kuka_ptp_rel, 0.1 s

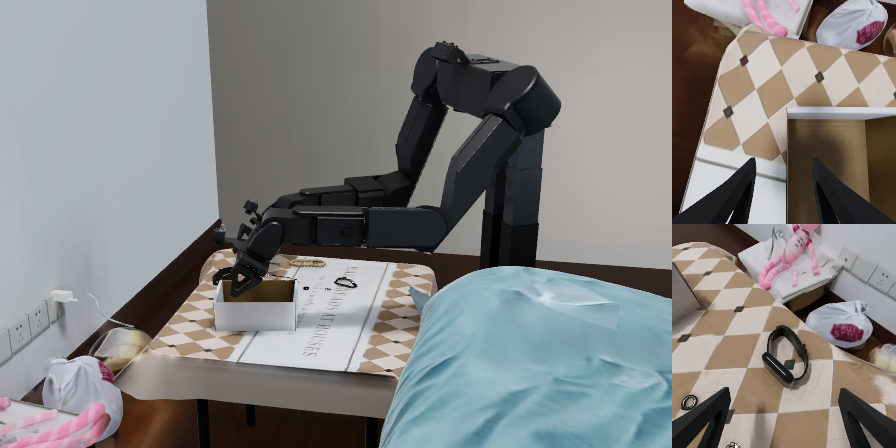R joints -18 8 7 -75 -11 14 36, 561 -170 59, 79 26 -56, 31 -95 0, 81. L joints 47 -5 -22 50 20 -6 -62, 651 133 108, 49 -17 -86, -32 -95 0, 42. Camera 977 1693 832, -32 -88 -34, -94 34 0

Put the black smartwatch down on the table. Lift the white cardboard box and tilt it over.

R: PTP_REL {A1 -1.49, A2 -0.31, A3 0.55, A4 3.20, A5 0.36, A6 -0.05, A7 -2.01}
R: GRIP(82.7)
L: PTP_REL {A1 -0.05, A2 0.18, A3 -0.34, A4 -1.70, A5 -0.11, A6 -0.26, A7 2.03}
